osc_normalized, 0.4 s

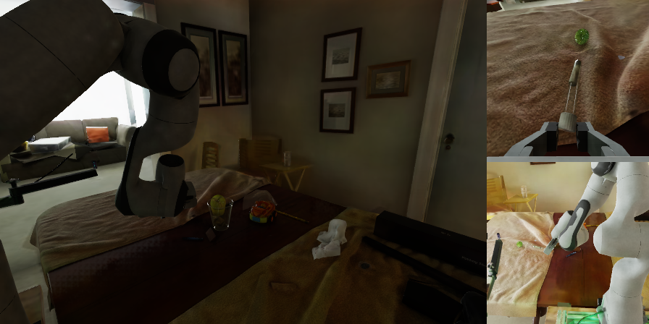R 427 351 58, 10 50 -86, 97 -23 -2, 18. Camera 117 -427 480, 64 72 -27, 75 -66 0

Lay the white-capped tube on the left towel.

[-0.009, 0.011, -0.081, 0.025, -0.015, 0.015, 0.65]
